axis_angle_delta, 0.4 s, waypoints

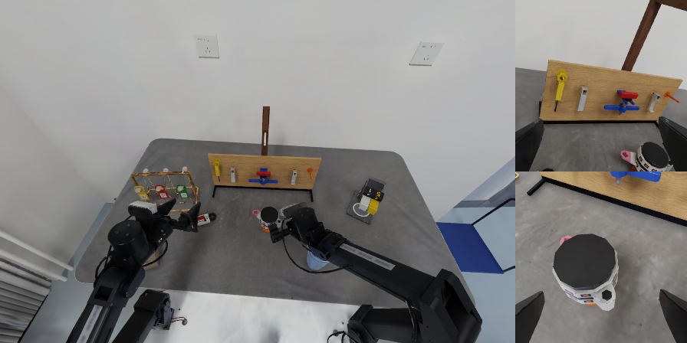R 306 -67 133, 66 42 -63, 49 -87 -6, 90. L 240 230 306, 93 -33 -17, -27 -91 31, 90. Camera -101 2 845, 67 4 -75, 7 -100 1

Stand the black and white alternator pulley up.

right position: -0.2 2.1 -2.3; rotation: -0.86 -0.12 0.50 4.3
